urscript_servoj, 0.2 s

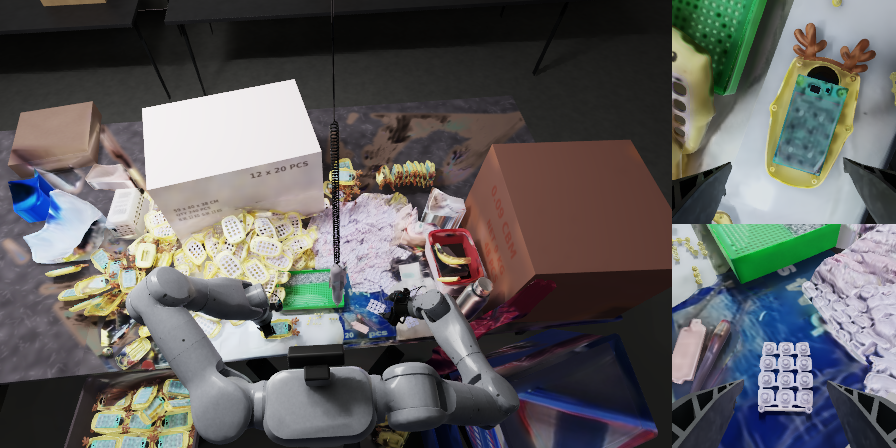R joints -94 -36 71 -92 17 16 47, 370 -223 36, 32 58 -75, 87 -50 -1, 57. L joints 158 55 -112 -113 -87 30 2, 320 194 61, 7 -4 -100, -93 -37 -5, 76. Camera -126 -27 1407, 53 -3 -85, -5 -100 0
servoj([-1.6413, -0.6223, 1.2442, -1.6074, 0.2954, 0.2844, 0.8184]) # right
rq_move(79) # right
servoj([2.7597, 0.9629, -1.9620, -1.9710, -1.5175, 0.5236, 0.0364]) # left
rq_move(20) # left

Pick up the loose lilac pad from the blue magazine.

rq_move(81) # right
servoj([2.7408, 0.8702, -1.9616, -1.9960, -1.6131, 0.5190, 0.1193]) # left
rq_move(19) # left
